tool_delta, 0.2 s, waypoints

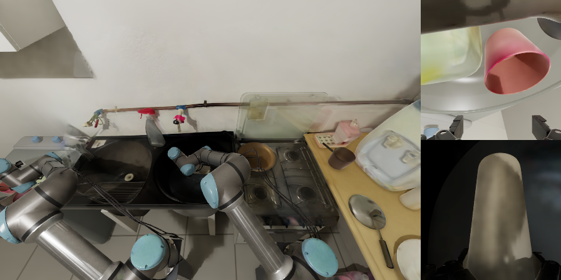R -153 1109 689, 29 94 20, -13 25 -96, 77. L -1188 837 519, -69 65 30, -53 -17 -83, 88. Camera 970, -2 75 66, 100 2 0

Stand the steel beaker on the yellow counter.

R509499475500500500460 L500500500500500500500
